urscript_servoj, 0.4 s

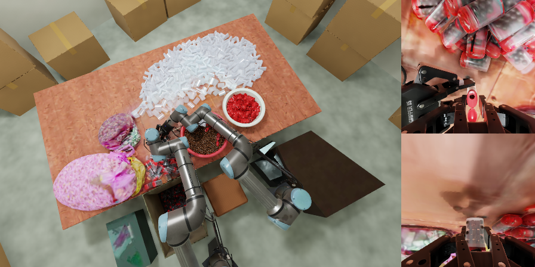R joints 94 -11 22 -110 -35 -81, 899 100 33, 3 82 -57, -100 3 -1, 37. L joints 68 -32 44 -116 -84 -25, 899 111 70, 26 1 -96, -6 100 0, 27. Camera 419 96 1349, 22 -19 -96, -66 -75 0
servoj([1.6352, -0.1972, 0.3914, -1.9130, -0.6162, -1.4102]) # right
rq_move(149) # right
servoj([1.1823, -0.5498, 0.7693, -2.0330, -1.4582, -0.4297]) # left
rq_move(177) # left

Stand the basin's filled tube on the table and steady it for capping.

rq_move(221) # right
servoj([1.1819, -0.5514, 0.7712, -2.0354, -1.4581, -0.4292]) # left
rq_move(176) # left
